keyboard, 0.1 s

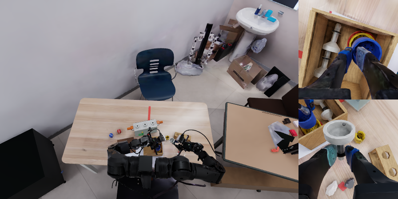R 190 1185 390, -68 61 41, 52 1 85, 12. L 66 1227 384, 39 91 13, 31 0 -95, 6. Camera 1321, 0 84 54, 100 -1 0

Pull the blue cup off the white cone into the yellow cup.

R> x12 L> f1 x6
